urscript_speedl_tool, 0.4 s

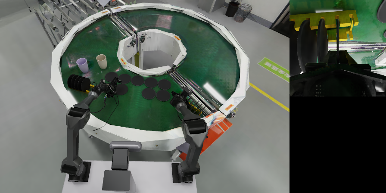R 294 911 599, 42 73 54, -71 -11 70, 4. L -180 940 722, 38 70 61, -40 72 -57, 84. Camera 1011, 2 83 56, 100 -3 0

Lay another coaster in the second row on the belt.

speedl(in_tool([-0.090, 0.019, -0.075, -0.16, -0.12, 0.21]), a=5) # right
rq_move(255) # right
speedl(in_tool([-0.030, -0.045, -0.091, 0.00, -0.04, 0.17]), a=5) # left
rq_move(4) # left
